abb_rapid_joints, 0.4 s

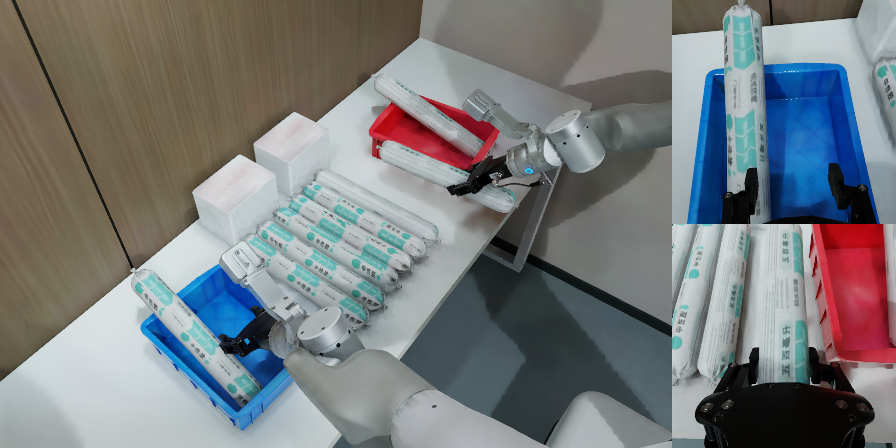R joints 52 38 -69 -88 94 27 -51, 577 -165 101, 68 2 -74, 5 -100 2, 43. L joints -79 45 105 -64 -105 11 13, 666 338 121, 76 -4 -64, -5 -100 1, 59. Camera 243 628 919, 42 -51 -75, -78 -63 -1
T_ROB_R: MoveAbsJ [52.5,38.2,-68.6,-87.8,93.6,27.0,-50.7], vmax, fine, tool0;
T_ROB_R: g_MoveTo 43.0;
T_ROB_L: MoveAbsJ [-78.6,44.9,105.1,-64.4,-104.6,11.2,13.1], vmax, fine, tool0;
T_ROB_L: g_MoveTo 59.0;

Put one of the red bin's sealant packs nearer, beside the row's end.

T_ROB_R: MoveAbsJ [47.1,34.7,-71.2,-90.7,94.0,22.6,-56.7], vmax, fine, tool0;
T_ROB_R: g_MoveTo 0.0;
T_ROB_L: MoveAbsJ [-76.0,39.1,105.6,-46.7,-103.0,9.8,1.4], vmax, fine, tool0;
T_ROB_L: g_MoveTo 60.4;
